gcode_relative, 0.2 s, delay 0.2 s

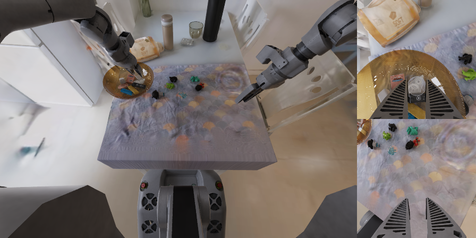R 435 -253 141, 3 35 -94, 40 -86 -31, 43. L 666 248 76, 35 -12 -93, -32 -95 0, 43. Base. Head 0 60. Camera 50 26 633, 51 -1 -86, 0 -100 0

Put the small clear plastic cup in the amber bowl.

T1 G91 G1 X0.0 Y0.0 Z0.0 A0.0 B0.0 C0.0 S44.2
T2 G91 G1 X0.5 Y0.1 Z-1.5 A0.0 B0.0 C0.0 S39.2
